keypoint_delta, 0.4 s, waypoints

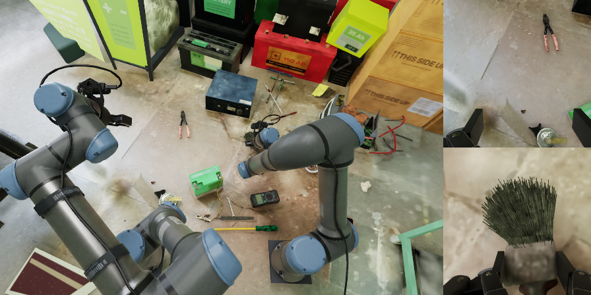R 216 1116 708, -7 90 42, 99 1 14, 53. L -350 662 493, 1 89 45, 100 -2 1, 88. Camera 1166, 2 85 52, 100 -3 0

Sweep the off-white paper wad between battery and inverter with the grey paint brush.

R535483525548505496469506478
